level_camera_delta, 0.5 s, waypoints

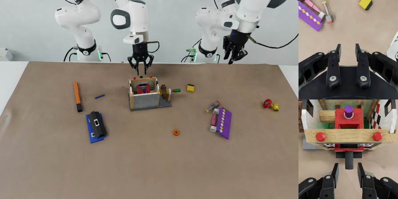R -19 746 742, 7 91 -41, -99 0 -15, 36. L 390 600 694, 1 100 0, -36 0 93, 33. Camera 853, 2 80 60, 100 -3 0

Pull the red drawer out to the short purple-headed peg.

R498526493501500500499 L500500500500500500500
